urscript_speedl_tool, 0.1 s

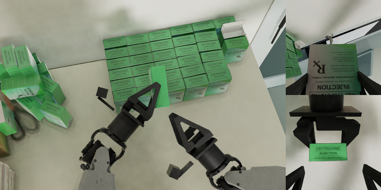R 80 802 281, -67 -34 66, 9 -92 -39, 83. L 28 779 351, 63 -24 74, 8 -92 -37, 63. Camera 1002, 0 92 39, 100 0 0

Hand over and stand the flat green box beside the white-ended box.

speedl(in_tool([-0.016, -0.028, 0.045, 0.01, -0.04, 0.13]), a=5) # right
rq_move(5) # right
speedl(in_tool([0.001, 0.006, 0.003, 0.00, 0.00, 0.00]), a=5) # left
rq_move(85) # left
